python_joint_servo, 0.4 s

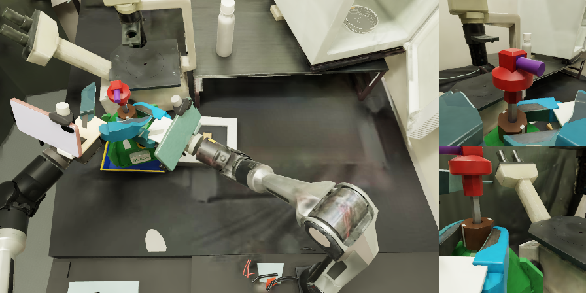R joints 39 104 -58 -25 -45 157, 416 151 224, 61 80 -1, 80 -61 -1, 38. L joints 17 72 -48 80 -53 70, 419 152 289, 79 -62 -5, -62 -79 1, 19. Camera -2 10 846, 45 -10 -89, -12 -99 5
right.servo_j([0.683, 1.816, -1.014, -0.430, -0.792, 2.732])
right.gripper.move(0.038)
left.servo_j([0.299, 1.259, -0.839, 1.403, -0.920, 1.215])
left.gripper.move(0.019)

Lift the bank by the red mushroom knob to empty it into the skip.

right.servo_j([0.683, 1.810, -1.017, -0.425, -0.811, 2.724])
right.gripper.move(0.027)
left.servo_j([0.302, 1.272, -0.840, 1.415, -0.909, 1.213])
left.gripper.move(0.013)
